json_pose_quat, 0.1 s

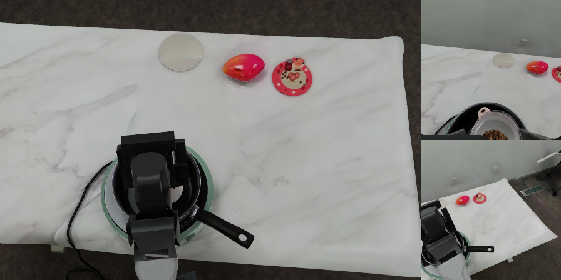R 255 -54 271, 85 -17 -49, -20 -98 -1, 74. Camera -141 -40 1257, 38 -12 -92, -31 -95 0
{"arm": {"position": [0.255, -0.054, 0.271], "rotation": [0.049, 0.859, -0.090, 0.502], "gripper": 0.074}}

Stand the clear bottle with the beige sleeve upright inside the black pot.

{"arm": {"position": [0.221, -0.048, 0.304], "rotation": [0.055, 0.853, -0.089, 0.512]}}
